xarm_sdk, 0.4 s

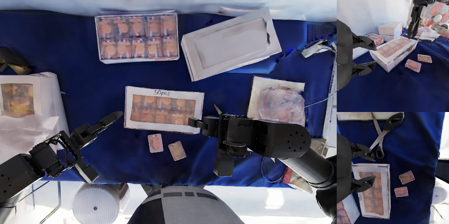R 242 -78 78, 1 24 -97, 6 97 24, 56. L 262 220 101, 40 -61 -68, -40 55 -73, 40. Camera 331 39 783, -8 0 -100, 0 -100 0
right.set_servo_cartesian([242.5, -77.9, 78.2, 166.3, -0.3, 176.2])
right.set_gripper_position(515)
left.set_servo_cartesian([262.2, 220.4, 101.3, -133.2, -1.3, -145.2])
left.set_gripper_position(370)

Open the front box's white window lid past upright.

right.set_servo_cartesian([248.7, -58.0, 76.4, 166.3, -0.3, 176.4])
right.set_gripper_position(507)
left.set_servo_cartesian([263.6, 219.6, 101.4, -133.2, -1.3, -145.2])
left.set_gripper_position(363)
